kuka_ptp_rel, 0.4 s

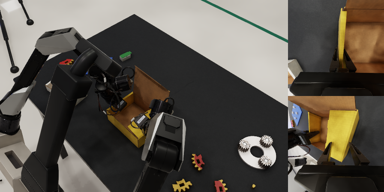R joints 34 91 -50 -7 2 25, 320 -85 72, 32 53 -79, 17 -85 -50, 54. L joints -49 106 -73 21 33 -37, 331 88 32, 34 -1 -94, -1 -100 1, 9. Camera -106 -516 964, 45 47 -76, 72 -69 0

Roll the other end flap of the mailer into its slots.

R: PTP_REL {A1 5.44, A2 3.64, A3 -6.20, A4 7.68, A5 -13.09, A6 3.68}
R: GRIP(53.8)
L: GRIP(0.0)
